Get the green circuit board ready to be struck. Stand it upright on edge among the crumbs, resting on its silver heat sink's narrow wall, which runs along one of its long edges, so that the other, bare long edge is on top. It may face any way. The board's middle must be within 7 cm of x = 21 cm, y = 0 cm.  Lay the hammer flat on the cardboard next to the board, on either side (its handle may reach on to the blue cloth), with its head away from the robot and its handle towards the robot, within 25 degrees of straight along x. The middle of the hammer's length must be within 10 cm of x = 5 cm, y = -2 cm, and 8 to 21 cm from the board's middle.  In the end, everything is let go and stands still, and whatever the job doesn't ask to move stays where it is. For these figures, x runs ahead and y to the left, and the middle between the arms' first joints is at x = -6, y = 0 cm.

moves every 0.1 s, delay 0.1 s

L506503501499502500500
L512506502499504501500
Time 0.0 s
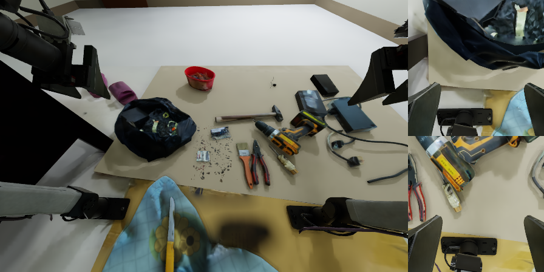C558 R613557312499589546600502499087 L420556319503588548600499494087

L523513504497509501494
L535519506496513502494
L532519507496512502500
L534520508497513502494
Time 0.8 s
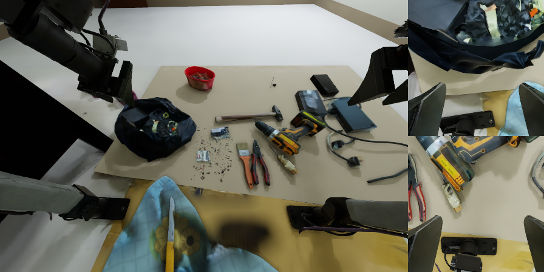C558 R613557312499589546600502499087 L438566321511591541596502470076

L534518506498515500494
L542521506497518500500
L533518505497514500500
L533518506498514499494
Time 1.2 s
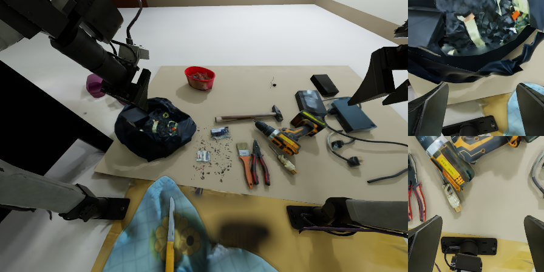C558 R613557312499589546600502499087 L448572323515592536591502458071

L535515506499515498494
L543517506499519498500
L535514504499515499500
L536513506500515498494
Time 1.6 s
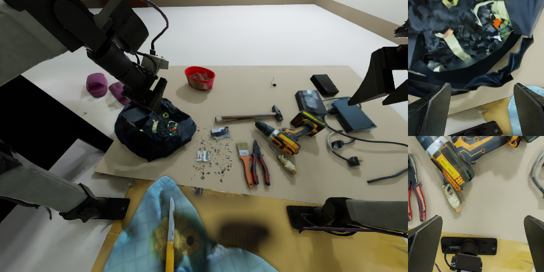C558 R613557312499589546600502499087 L457578324518593531584501446065

L537510506501516497494
L544512508501519496500
L536510506500515496500
L536513505500515497495
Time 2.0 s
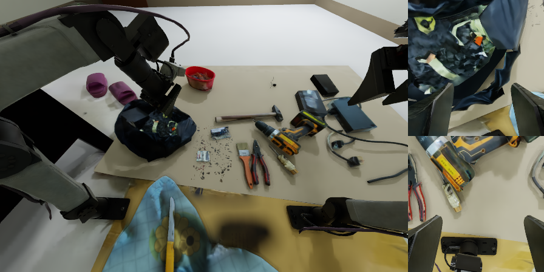C558 R613557312499589546600502499087 L467583326523593527576500435060

L538513505500516496495
L546514506501519496500
L537511504501515496500
L536514503500515496500
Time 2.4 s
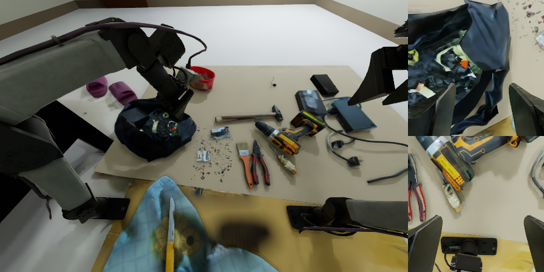C558 R613557312499589546600502499087 L477588328528593524567499425056

L536515504501516496500
L543519506501518495500
L536516503501515496500
L536518502500516496500
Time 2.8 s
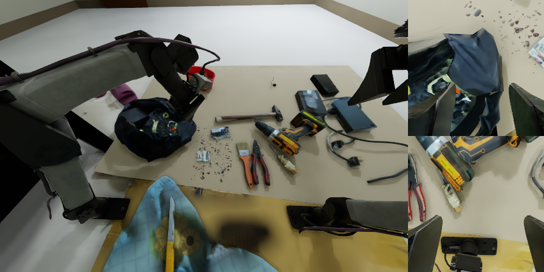C558 R613557312499589546600502499087 L486594329532593520557498418056

L538517503501516495500
L544520505502518494500
L536517502501515495500
L536519501501516496500
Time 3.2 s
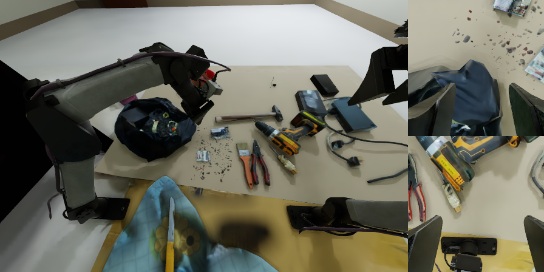C558 R613557312499589546600502499087 L495600331537592516545498411056

L538519502501516495500
L542521504502517494500
L534519500501515495500
L531518499500514496500
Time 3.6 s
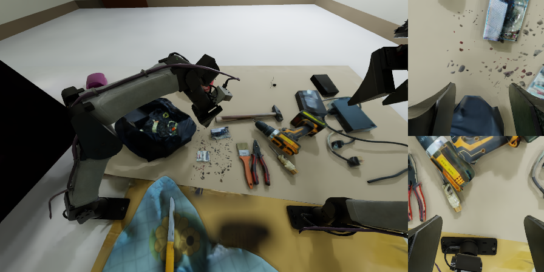C558 R613557312499589546600502499087 L504607333541590513534498406056

L528514499501513496500
L527512500501512495500
L522514495500511497500
L520513495499510497500
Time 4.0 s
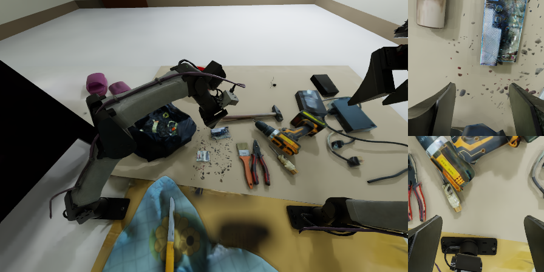C558 R613557312499589546600502499087 L510611334544589511525499403056

L519510496499508497500
L516509496499507498500
L513509494499507499500
L510511492498507500500
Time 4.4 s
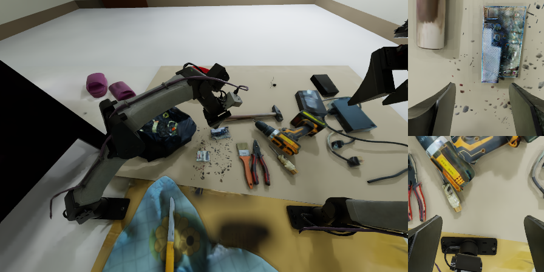C558 R613557312499589546600502499087 L515612336548587511521501402056

L509513489497507501500
L508512489496507501500
L504511489496506501500
L501510488495505502500
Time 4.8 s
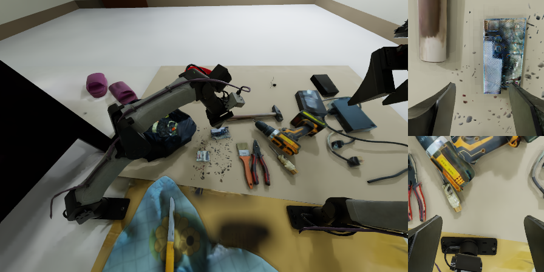C558 R613557312499589546600502499087 L518613337550586511518502402056

L498509487495504503500
L500507488496504502500
L500508488496503502500
L500509490496503502500
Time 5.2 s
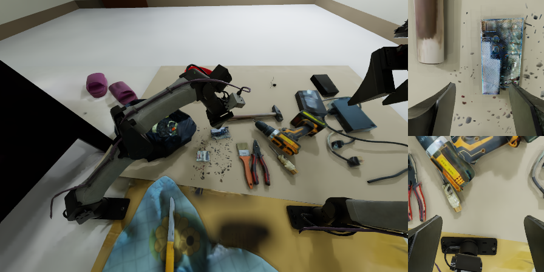C558 R613557312499589546600502499087 L518613336550586509517501401056

L499509492497502502500
L499507495
L499503499
hold
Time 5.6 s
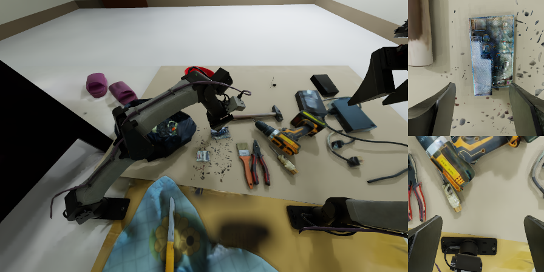C558 R613557312499589546600502499087 L518615333548587505515498401056

hold
L501497502
L501495502
L501496502
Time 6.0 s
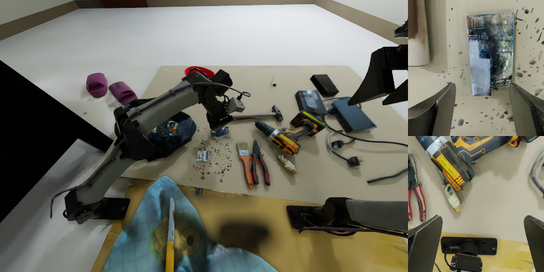C558 R613557312499589546600502499087 L517616333548588505515498401056

L501496501
L501496501
L501496502
L501497501
L501500502501498499500
L501504502501497499500
L503505502502496498495
L508494506504495495495
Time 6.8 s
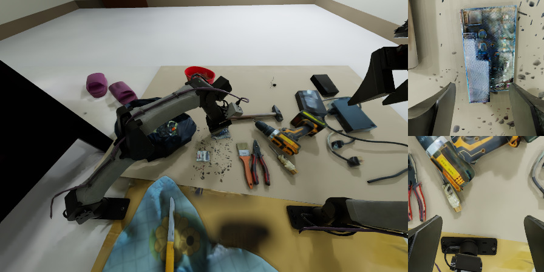C558 R613557312499589546600502499087 L515626331542591500515494401054

L512482509506495492500
L514480511507495492500
L510485508506495494500
L509486507505496495500
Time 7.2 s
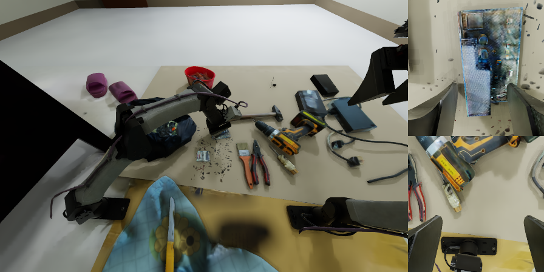C558 R613557312499589546600502499087 L517627332545589503517495402051

L508489507505496496500
L507491506504496497500
L506493505504496498500
L505496505503497498500
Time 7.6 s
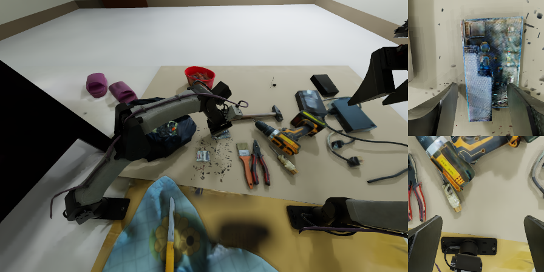C558 R613557312499589546600502499087 L518627332547588504517496402051

L504496505503497499500
L503495504503497499500
L502495504502497499500
L502496504502497499500
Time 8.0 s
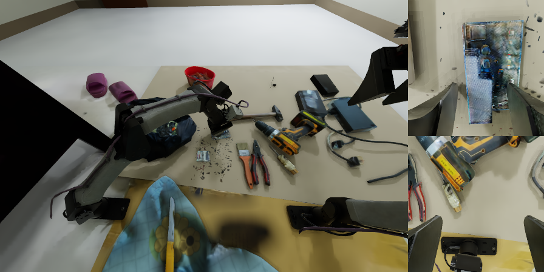C558 R613557312499589546600502499087 L519627333548588505517496402051

L502496504502497499500
L502496504502497499500
L501496503502497500500
L501496503502498500500
L500496502
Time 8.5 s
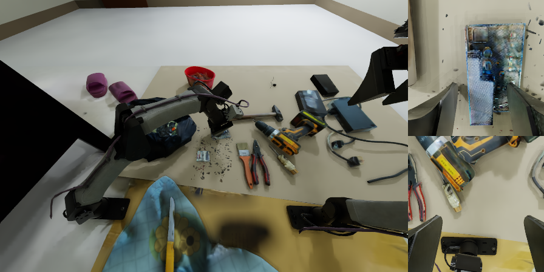C558 R613557312499589546600502499087 L519627333548588506519497402051

L500496502
L500496502
L500497502
L500497501
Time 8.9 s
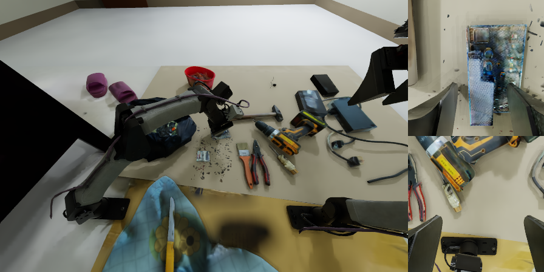C558 R613557312499589546600502499087 L519627333547588507519498402051

L500497501
L500497501
L500497501
L500497501
L500497501
L500497501
L500497501
L500497501
L500497501500500500460
L500497501500500500460
L500497500500500499464
L500499499499500500478
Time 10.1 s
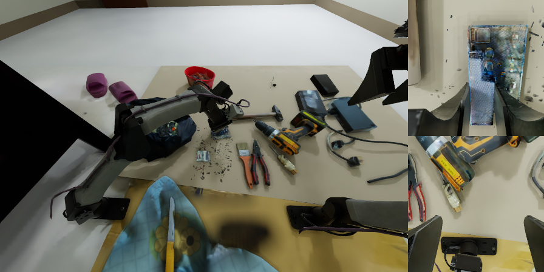C558 R613557312499589546600502499087 L520626334548588508520499402023

L499500499499500500478
L499500499499500500478
L500495499
L500491498
L499483498499499499490
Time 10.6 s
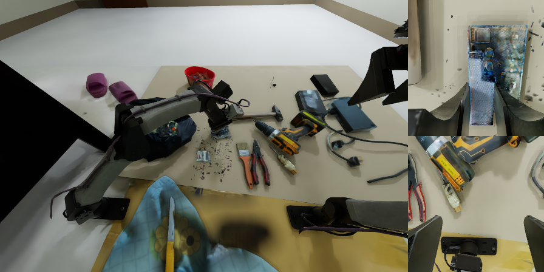C558 R613557312499589546600502499087 L520624334548587509520499402023

L497480497498497500490
L493480494496492499490
L492476493495487497490
R494501501500500501500 L489481491493481496490
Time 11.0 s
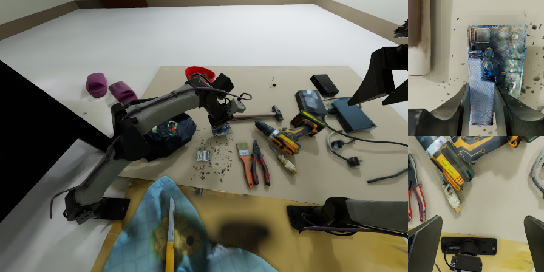C558 R613557312499589546600502499087 L519618333549587509524497403023

R488503502500500503500 L491482493494477493490
R474506503500501506492 L495482497495475490490
R462509505500501509492 L498483500496475489490
R465506505501501508495 L503486505498479489490
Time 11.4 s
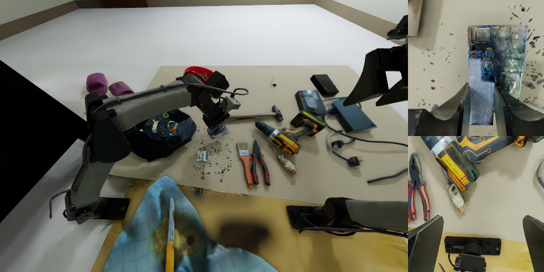C558 R608559313495590543600505500080 L514614328549586513543489410023

R464503505503502509491 L503488506498481490490
R461502505504503511491 L501490506498481490490
R454503505503502513494 L498490505497481490490
R451503506503502514492 L497488504497481490490
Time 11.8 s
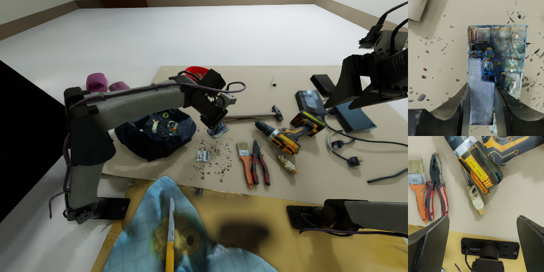C558 R596563314489590542599512500071 L513612326551584517556483419023

R450502507504503514492 L498485506498480489490
R450502507503503515495 L499485506498480488490
R450501507504503515491 L498486505497481488490
R450500507504503516491 L498487506497481488490
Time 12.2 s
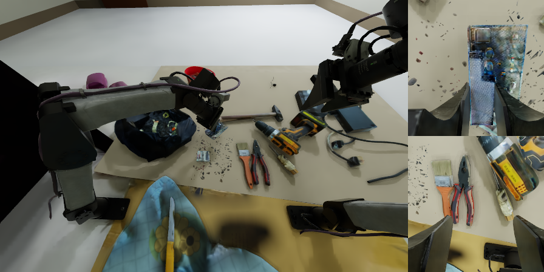C558 R582566316480588542597522499061 L511608325553581523567475430023

R449501507503503516494 L498487506497481488490
R449500507503503516491 L498487506497481488490
R449499508503502516492 L499487505497481487490
R449501509502502516495 L499486505497481487490
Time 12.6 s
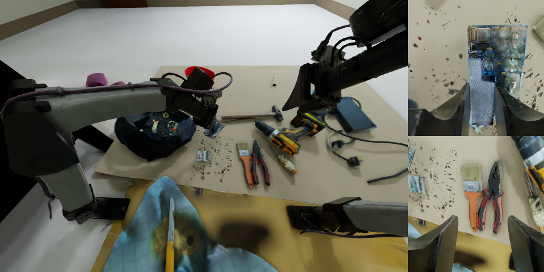C558 R568569318471585543594533498048 L509606323555579527575467443023

R448502509502502516492 L498486506497481487490
R448505510501502516492 L498486506497482486490
R447507511500502515494 L498486506497482486490
R447509512499501515494 L498486506496482486490
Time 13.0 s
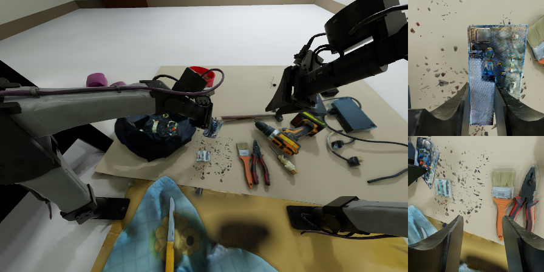C558 R554571319461581545590544498041 L506603321557576532580457458023

R447510512499501515495 L499486506496482486490
R448511511499501515500 L499486506496482485490
R448511511499501515500 L498486506496482485490
R447511511500501516500 L498486506497483485490
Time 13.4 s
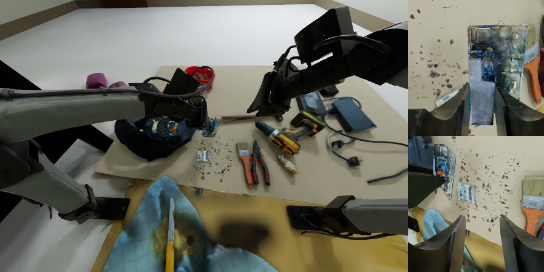C558 R540575322453577544585553497036 L505600320559572536581448473023

R450511510500500515500 L498485507497483485490
R461507508500500512500 L500487508499487488490
R466504508500500511500 L501488508499488489490
R469503507500500510500 L501490509499489489490
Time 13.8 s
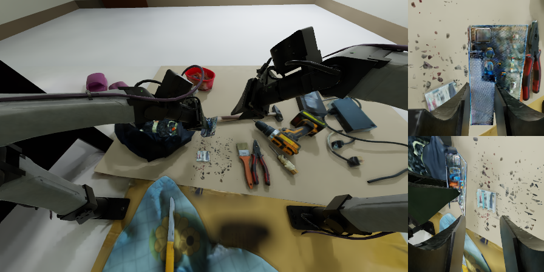C558 R529579324447572544579561496036 L503597319561569540578440485023

R470506505500499510500 L500492507499490490490
R473508503499499508500 L500492507500491491490
R477507502499499507500 L501492508501492491490
R480503502500498507500 L501492508501493492490
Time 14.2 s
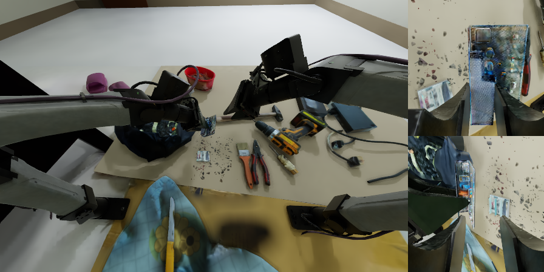C558 R523581325444569545576565495036 L502597319561567542576436492023

R481503502500498506500 L501493508501494493490
R482504501499498506500 L501493508501494493490
R482505500499498505500 L501493508501494493490
R482505500499498505500 L500494508501494493490
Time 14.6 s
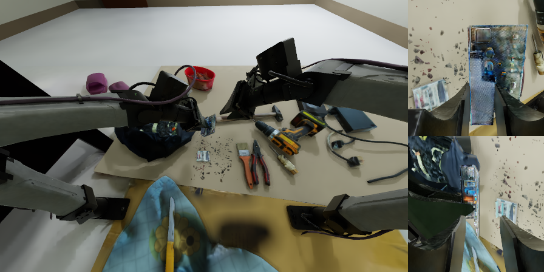C558 R520582326441567545574567495036 L502596318562566543575434496023

R485504499499498505500 L501494508502495494490
R488504499499498504500 L501494508503496495490
R491504499499498503500 L502495508503496495490
R491503498499498503500 L502495508503497495490
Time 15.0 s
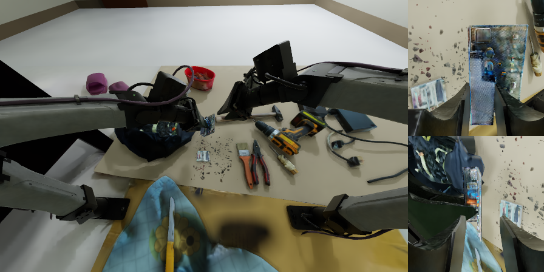C558 R518582326440566545572569495036 L502595319562565544573432498023

R492503498499498503500 L502495507502497496490
R492504498499498502500 L502495506502498497490
R493504498499498502500 L502496504
R495502498 L501498502
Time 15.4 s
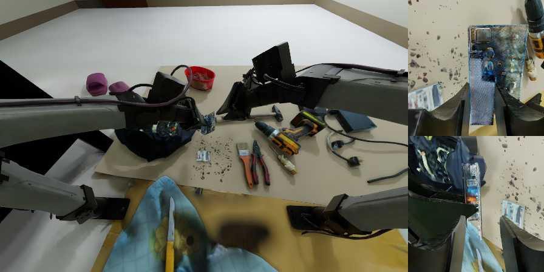C558 R517583326439566544572570495036 L503594320563562547571430498023

R498500499
hold
L499501499
L499501499
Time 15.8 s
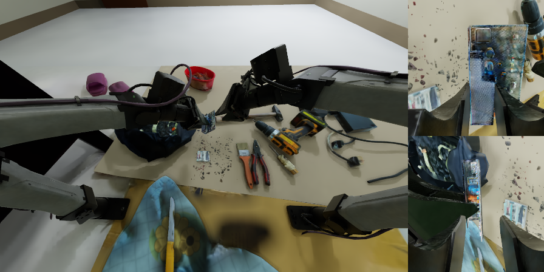C558 R516583326438565543571571496036 L503594321563562547571429498023

hold
L499501499
L499501499
L499501499
L499502499
R498501501501499499500 L499502499
R495503503
R490507506502497499500
R486508508503497499500
R485505509505496500500
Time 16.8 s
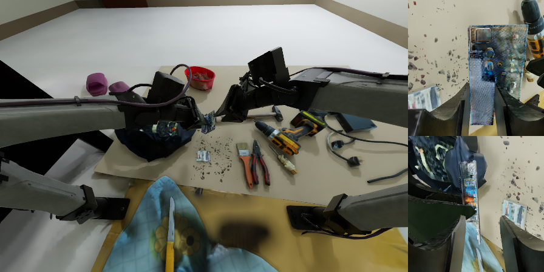C558 R515587326438567542572569495036 L503594321563562547571429498023

R486498510506497501500
R487494511507497501500
R488493511506498501500
R488494511506498501500
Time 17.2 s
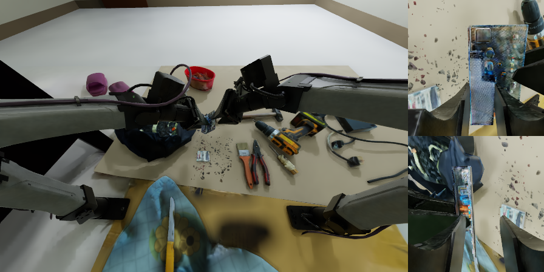C558 R512590327438567541572569497036 L503594321563562547571429498023

R489494510505499501500
R490494510505499501500
R490494511505499501500
R492493510505499501500
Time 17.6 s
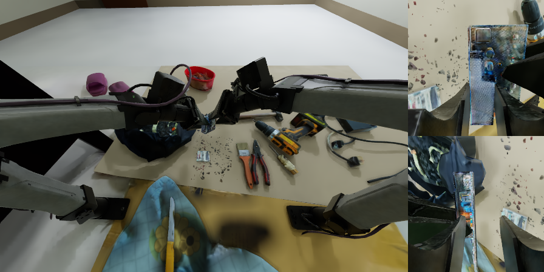C558 R510591328437566541572569498036 L503594321563562547571429498023

R494491509505499501500
R495490507505499501500
R495489507505499501500
R495490506505499500500
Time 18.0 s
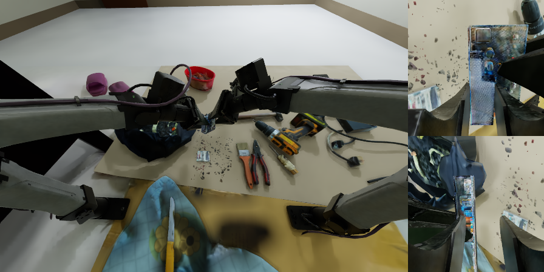C558 R509592329437566541572570498036 L503594321563562547571429498023

R496490506504499500500
R497492505504500500500
R499497504
R501502502
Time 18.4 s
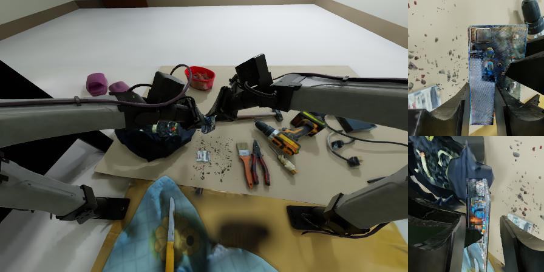C558 R508589330436564542571570502036 L503594321563562547571430498023

R501502501
hold
hold
hold
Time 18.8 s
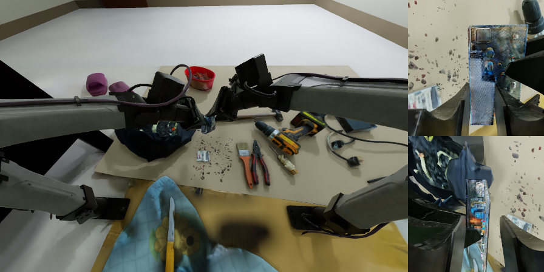C558 R508589330436564543571570502036 L502594321563562547571430498023

hold
hold
R500500500500500500464
R500501500499500500464
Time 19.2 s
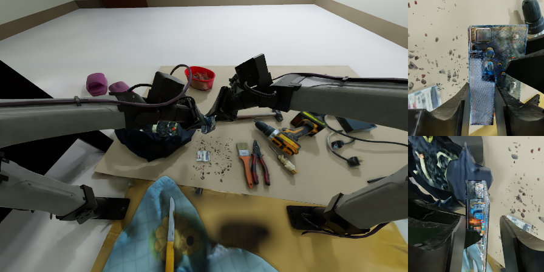C558 R508589330436564543572570502019 L502594321563562547571430498023

R500501500499500500482
R499500498
R500500498 L501501499
hold
L501501499500501500520
L501501499500501500520
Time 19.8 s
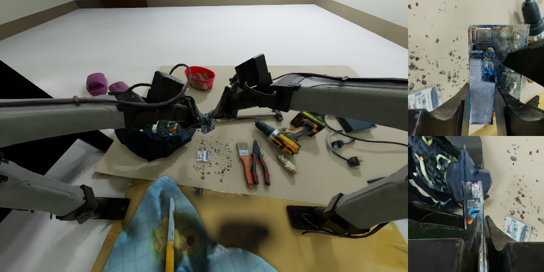C558 R508589331437564544572570501004 L502594321562562548571430499024

L501501499500501500518
R500499498
R500497498
R500497498
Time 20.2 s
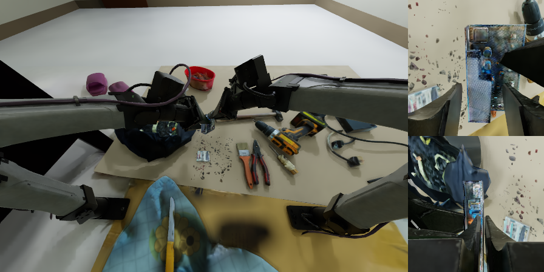C558 R508590331437564544572569501004 L502594321562562548571430499042

R500497498
R500497499 L497497496
R500497500 L493493494
R500497500 L483484487500500501500
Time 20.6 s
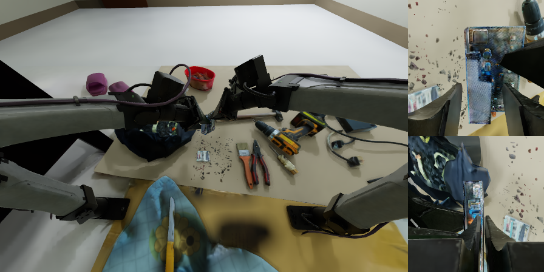C558 R508590330437565543572569501004 L502594320563562547571430499042

R500497500 L474476482500500502500
R500498500 L476480484
R500499500501500499497 L471484485500500507500
R499500500500501497497 L465493486498500512500
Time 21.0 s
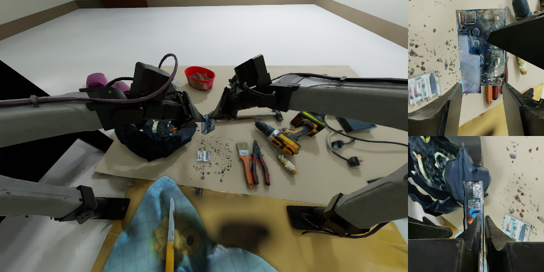C558 R508590330437565543572569501004 L496584316564559549569428496042

R499501501500501496497 L464499487498499514500
R499506501500501491497 L459495489499499518500
R501514503500502485497 L455490491500499521500
R503520503499503485497 L461490496501498519500
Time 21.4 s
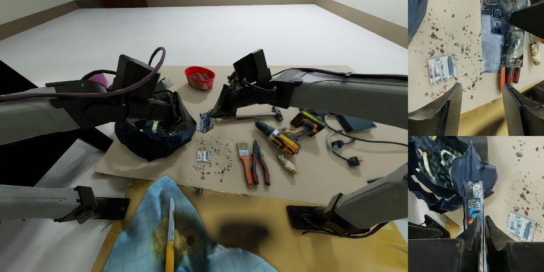C558 R506586330438566542574568503004 L487583311557569546578438496042

R505526502499504480497 L456489496501498521500
R508529502498504476497 L451492494501498524500
R507525503499504478497 L457494495500498521500
R509526502498504476497 L453492494500498523500
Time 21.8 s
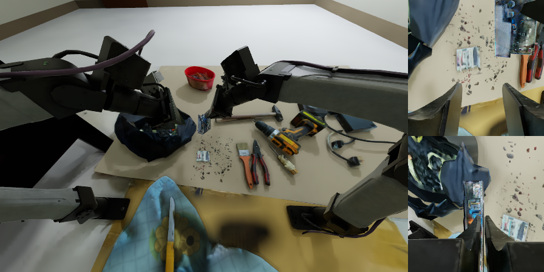C558 R503589331448574543582556502004 L477579309545576547587452496042

R513529501498505473497 L449491493500498525500
R513527502498504476497 L455491494500498522500
R514530500498504474497 L452492493500499523500
R516531499497504472497 L447493491499499526500
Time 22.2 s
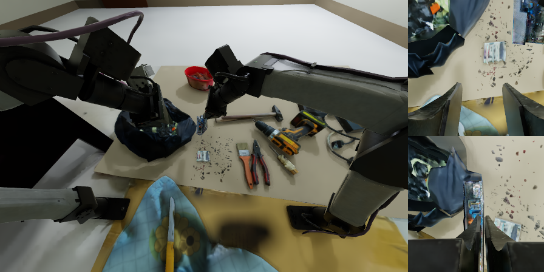C558 R502592331462582543591542500004 L467576308532582547594467495042

R515527501498504475497 L453493493499499523500
R517532498497504473497 L453492493500499523500
R521536496496504471497 L451494492499499524500
R520544498497504472497 L455494493499498522500
